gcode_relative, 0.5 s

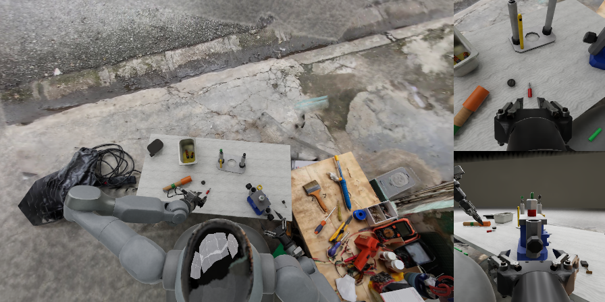R 250 -222 278, 79 59 -16, 60 -80 1, 96. L 330 126 285, 46 -26 -85, -49 -87 0, 31. Camera 61 -6 1553, 39 2 -92, 8 -100 1

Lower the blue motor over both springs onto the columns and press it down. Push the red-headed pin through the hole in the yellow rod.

T1 G91 G1 X8.9 Y3.7 Z-9.7 A-0.2 B1.4 C0.0 S96.6
T2 G91 G1 X0.0 Y0.0 Z0.0 A0.0 B0.0 C0.0 S29.8
